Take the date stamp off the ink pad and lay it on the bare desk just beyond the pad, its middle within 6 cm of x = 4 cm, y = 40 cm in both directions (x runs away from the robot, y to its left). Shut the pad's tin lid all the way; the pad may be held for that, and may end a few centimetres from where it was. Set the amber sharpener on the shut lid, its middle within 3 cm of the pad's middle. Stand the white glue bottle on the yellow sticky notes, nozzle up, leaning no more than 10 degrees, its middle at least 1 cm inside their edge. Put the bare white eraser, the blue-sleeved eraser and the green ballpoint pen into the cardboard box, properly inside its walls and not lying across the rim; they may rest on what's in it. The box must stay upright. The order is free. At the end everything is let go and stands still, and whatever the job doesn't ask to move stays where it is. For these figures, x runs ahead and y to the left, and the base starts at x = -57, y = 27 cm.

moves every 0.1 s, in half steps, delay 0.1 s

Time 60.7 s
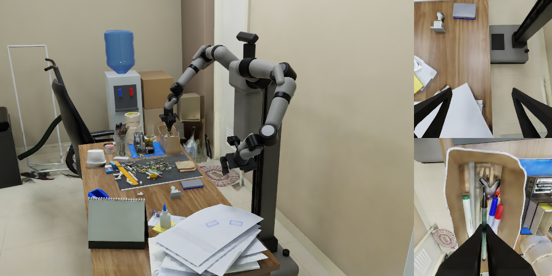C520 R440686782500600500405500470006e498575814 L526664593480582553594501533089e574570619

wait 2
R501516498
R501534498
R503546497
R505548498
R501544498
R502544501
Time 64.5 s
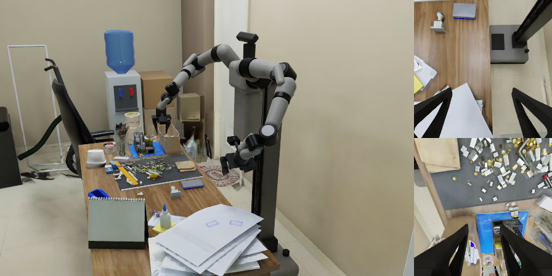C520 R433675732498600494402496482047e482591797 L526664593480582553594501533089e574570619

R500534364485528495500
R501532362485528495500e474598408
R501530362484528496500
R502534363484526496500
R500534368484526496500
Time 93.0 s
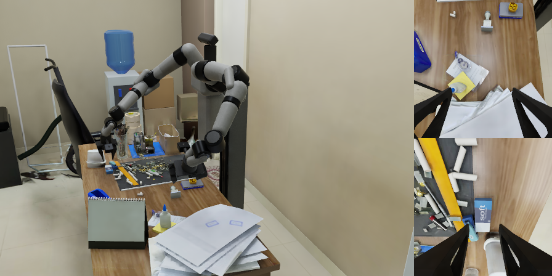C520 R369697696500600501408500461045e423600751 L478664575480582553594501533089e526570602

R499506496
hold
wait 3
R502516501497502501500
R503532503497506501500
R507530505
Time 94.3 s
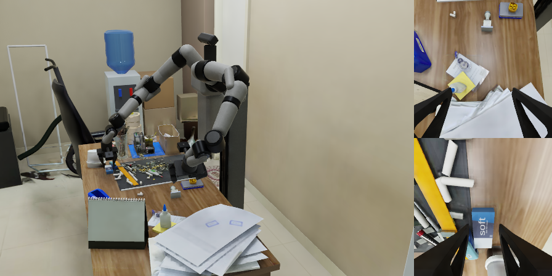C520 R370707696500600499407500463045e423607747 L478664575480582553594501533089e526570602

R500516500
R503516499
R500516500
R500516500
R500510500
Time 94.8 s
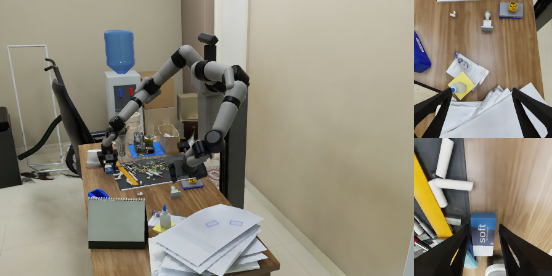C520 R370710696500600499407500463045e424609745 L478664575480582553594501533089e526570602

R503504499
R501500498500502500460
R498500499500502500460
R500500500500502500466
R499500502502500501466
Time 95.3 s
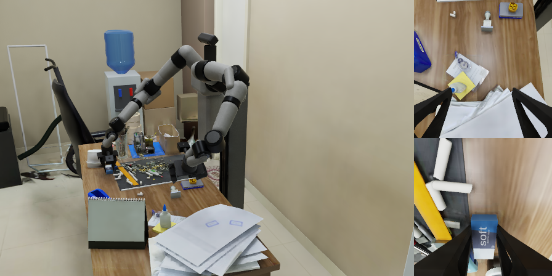C520 R370711695500600499407500464035e424609745 L478664575480582553594501533089e526570602

R499500502500500500466
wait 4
R497472501
R496444501
R492416497
R487402500
R506394513
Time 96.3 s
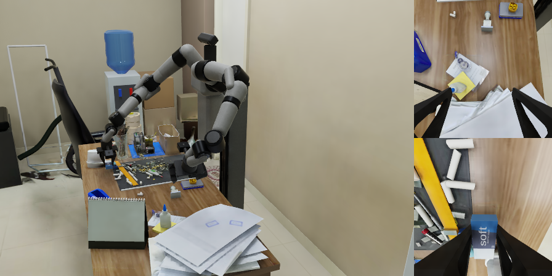C520 R370701694500600499407500463034e423603750 L478664575480582553594501533089e526570602

R528388527
R564418559502502501490
R587450582
R605476597503506499490
R605476597503506499490
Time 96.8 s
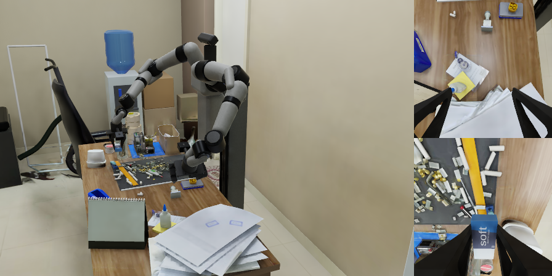C520 R386683705500600499407500463034e427587767 L478664575480582553594501533089e526570602

R600468589
R599464585501504503490
R604468589502506501490
R604470589500506500490e586442569
R600468587499506502490
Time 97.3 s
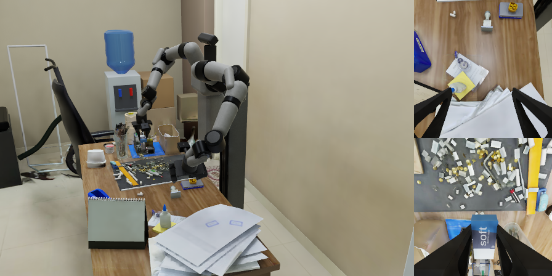C520 R414678727501600500406501466034e443573786 L478664575480582553594501533089e526570602

R600470587
R597472590499504502490
R582472596
R555478613
R536484624
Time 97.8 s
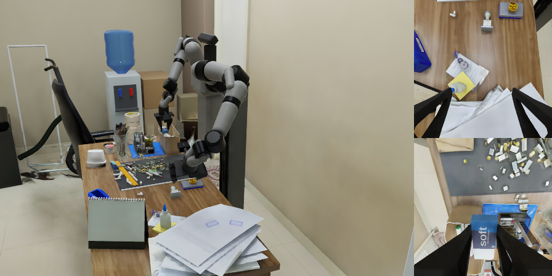C520 R439673750501600499405501468035e470559798 L478664575480582553594501533089e526570602

R518516609503504503490
R514544584504506501490
R511552529
R509546499
R504524489
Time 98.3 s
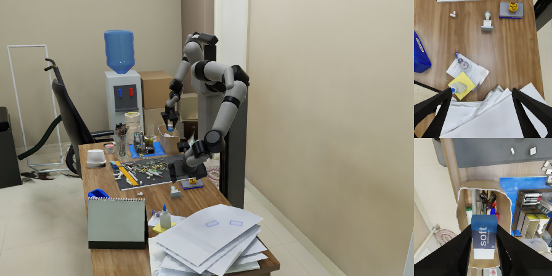C520 R443680771499600501404499471035e482555798 L478664575480582553594501533089e526570602

R504508495
R502498501
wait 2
R504518499
R506538500501502498490
R509552499
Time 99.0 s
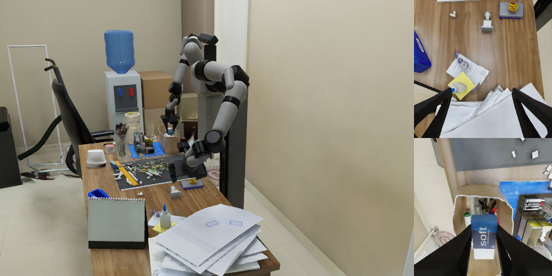C520 R443685771499600500404499471035e475558799 L478664575480582553594501533089e526570602

R506552496
R501540496
R501532496
R501524496
R499520497
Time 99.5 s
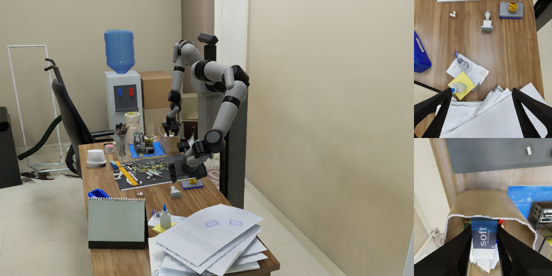C520 R445696771501600500404501471035e464565798 L478664575480582553594501533089e526570602

R499510497
hold
R496498499499502502514
R498498499499502502509
R498498499500500500508
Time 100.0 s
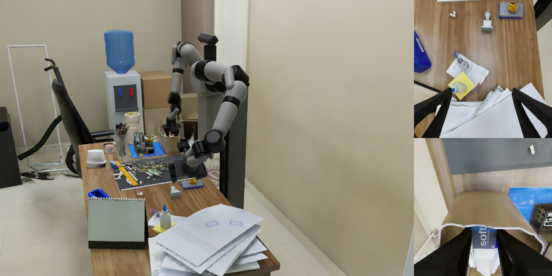C520 R445698770500600500404500471038e461568798 L478664575480582553594501533089e526570602

hold
hold
hold
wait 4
R500476500
R500456500
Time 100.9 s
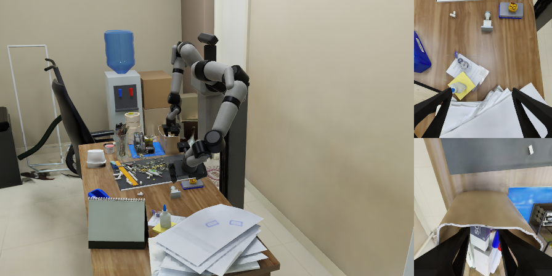C520 R444697770501600500404501471042e463566798 L478664575480582553594501533089e526570602

R499428497
R501416496
R497416497
R496424499
R501444498
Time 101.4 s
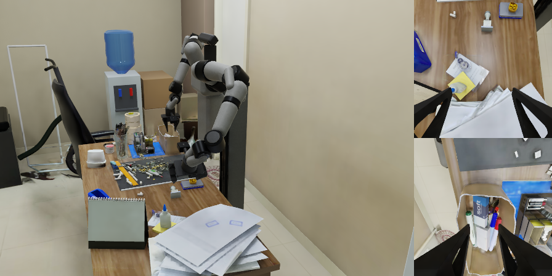C520 R444680771501600501404501471042e480556799 L478664575480582553594501533089e526570602

R501460496
R501478496
R498488495
R498494493
R499496491
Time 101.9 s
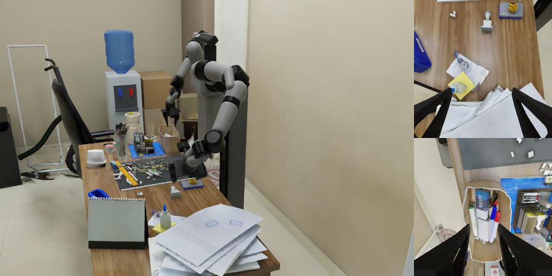C520 R445674771501600501404501472042e490553798 L478664575480582553594501533089e526570602

R501496492
R501496492
R499496496
hold
hold
hold
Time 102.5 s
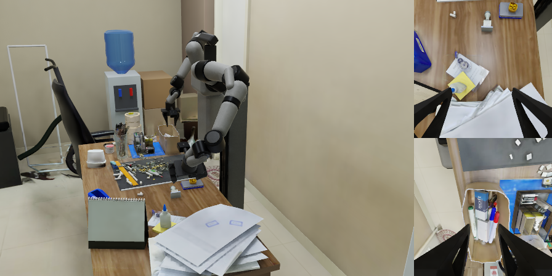C520 R444674770501600500404501471042e490553798 L478664575480582553594501533089e526570602

hold
hold
hold
hold
hold
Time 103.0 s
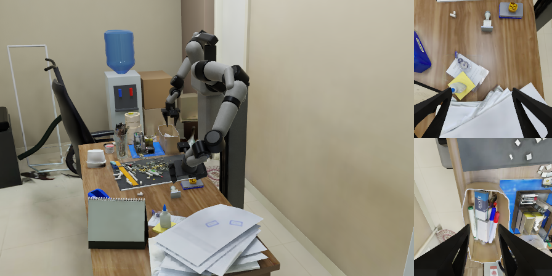C520 R444674770500600500404500471042e490553798 L478664575480582553594501533089e526570602

hold
hold
hold
hold
hold
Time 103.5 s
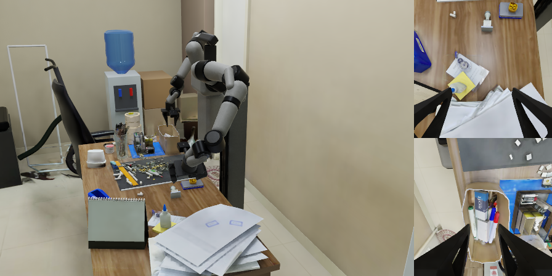C520 R444674770501600500404501471042e490553798 L478664575480582553594501533089e526570602

done
